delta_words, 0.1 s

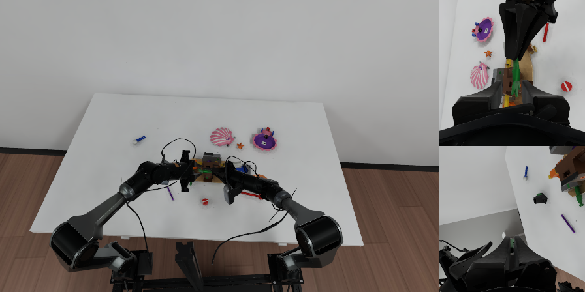R 4 823 453, -85 26 45, 15 96 -25, 4. L -61 797 443, 55 71 45, -1 54 -84, 25. Camera 1053, 2 82 57, 100 -3 0

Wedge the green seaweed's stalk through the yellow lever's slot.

R right 0 close 4 L right 3 down 5 near 2 tipnear 1 open 1
